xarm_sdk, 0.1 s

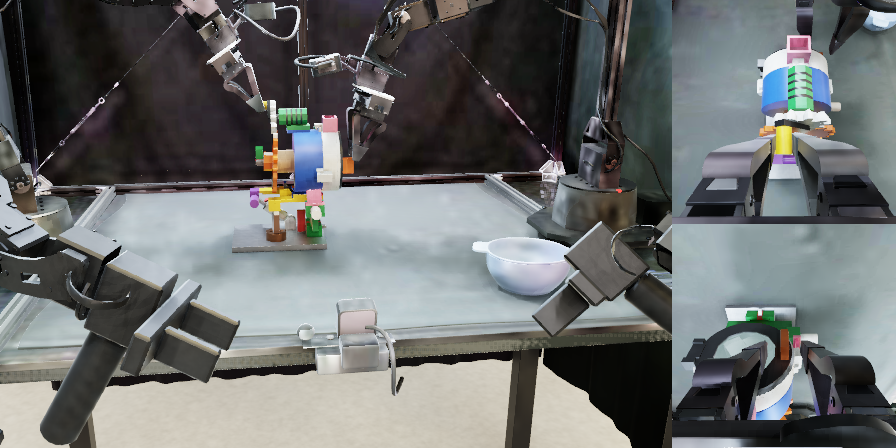R 24 -55 168, 0 34 -94, -100 1 1, 29. L 84 102 232, 0 -58 -82, -100 2 -1, 9. Camera -1022 106 369, 95 -11 -30, -12 -99 0
right.set_servo_cartesian([23.8, -55.1, 168.0, 179.6, 19.6, -91.0])
right.set_gripper_position(402)
left.set_servo_cartesian([84.1, 102.0, 231.6, -179.3, -35.3, -91.6])
left.set_gripper_position(132)

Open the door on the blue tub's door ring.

right.set_servo_cartesian([21.2, -51.1, 160.2, 179.7, 19.8, -91.0])
right.set_gripper_position(388)
left.set_servo_cartesian([82.5, 103.2, 229.6, -179.9, -35.0, -91.1])
left.set_gripper_position(0)
